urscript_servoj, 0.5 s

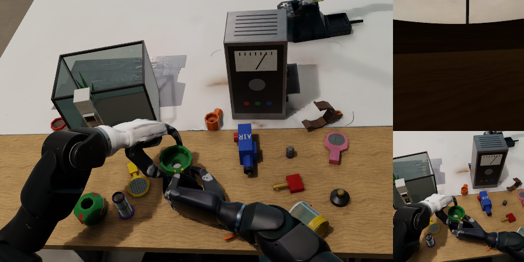R joints -34 -20 56 22 -141 19 -36, 438 32 32, 81 54 -21, -56 83 1, 47, tips -18 69 182, -20 138 190, -26 87 129, -44 91 126, -64 96 121. L joints -34 11 -21 -14 63 27 -66, 438 42 77, -12 -47 -87, 96 -28 2, 59, tips 9 85 159, 9 169 163, 19 114 109, 36 109 105, 54 114 103. Camera 12 -189 710, 60 23 -76, 19 -97 -14
servoj([-0.5859, -0.3473, 0.9745, 0.3845, -2.4536, 0.3302, -0.6283]) # right
rq_move(111) # right
set_thumb([-0.018, 0.069, 0.182]) # right
set_index([-0.020, 0.138, 0.190]) # right
set_middle([-0.026, 0.087, 0.129]) # right
set_ring([-0.044, 0.091, 0.126]) # right
set_little([-0.064, 0.096, 0.121]) # right
servoj([-0.5911, 0.1972, -0.3691, -0.2529, 1.0979, 0.4745, -1.1502]) # left
rq_move(64) # left
set_thumb([0.009, 0.085, 0.159]) # left
set_index([0.009, 0.169, 0.163]) # left
set_middle([0.019, 0.114, 0.109]) # left
set_ring([0.036, 0.109, 0.105]) # left
set_little([0.054, 0.114, 0.103]) # left

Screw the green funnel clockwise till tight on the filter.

servoj([-0.5729, -0.3464, 0.9850, 0.4032, -2.4552, 0.3297, -0.6334]) # right
rq_move(255) # right
set_thumb([-0.018, 0.068, 0.182]) # right
servoj([-0.6970, 0.3069, -0.3431, -0.0054, 0.7059, 0.0213, -1.0638]) # left
rq_move(207) # left
